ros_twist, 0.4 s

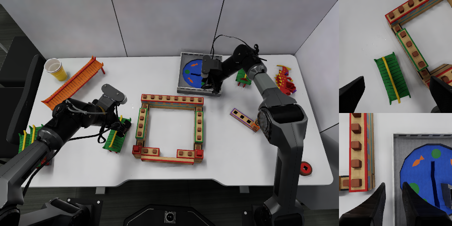R 485 -128 95, 7 49 -87, 99 -11 2, 23. L 293 190 179, 33 -15 -93, -56 -83 -6, 98. Camera 2 -5 852, 42 2 -91, 1 -100 -2

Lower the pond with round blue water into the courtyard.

right_twist: {linear: {x: 0.000, y: -0.001, z: 0.000}, angular: {x: 0.00, y: 0.00, z: 0.00}}
right_gripper: {position: 0.023}
left_twist: {linear: {x: 0.031, y: 0.095, z: 0.027}, angular: {x: -0.21, y: -0.19, z: 0.65}}
left_gripper: {position: 0.098}
